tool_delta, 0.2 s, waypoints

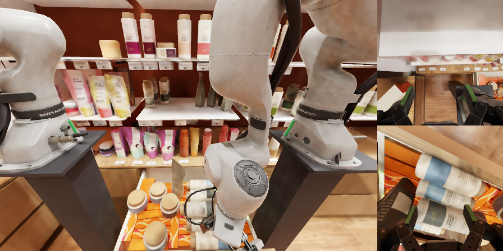R 111 537 272, -4 97 26, -89 8 -45, 86. L -700 -105 547, 0 87 49, 100 -2 4, 91. Camera 851, 1 46 89, 100 -1 0

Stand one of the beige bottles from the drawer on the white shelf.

R462515492498504491499
